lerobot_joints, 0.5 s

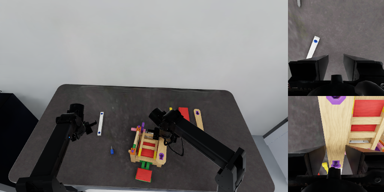R joints 44 108 102 -76 8 53, 295 -57 151, 15 -1 -99, 15 99 1, 38. L joints 7 83 71 -62 -7 -26, 304 365 145, 24 16 -96, -55 83 1, 28. Camera -55 41 886, 66 1 -75, 4 -100 2
{"right_j1.pos": 43.8, "right_j2.pos": 108.3, "right_j3.pos": 101.6, "right_j4.pos": -76.2, "right_j5.pos": 8.1, "right_j6.pos": 52.9, "right_grip.pos": 44, "left_j1.pos": 7.4, "left_j2.pos": 83.1, "left_j3.pos": 71.2, "left_j4.pos": -62.3, "left_j5.pos": -7.3, "left_j6.pos": -25.6, "left_grip.pos": 32}

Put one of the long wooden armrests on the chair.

{"right_j1.pos": 43.7, "right_j2.pos": 107.3, "right_j3.pos": 98.0, "right_j4.pos": -72.7, "right_j5.pos": 9.0, "right_j6.pos": 53.1, "right_grip.pos": 0, "left_j1.pos": 7.4, "left_j2.pos": 83.1, "left_j3.pos": 71.2, "left_j4.pos": -62.3, "left_j5.pos": -7.3, "left_j6.pos": -25.6, "left_grip.pos": 33}
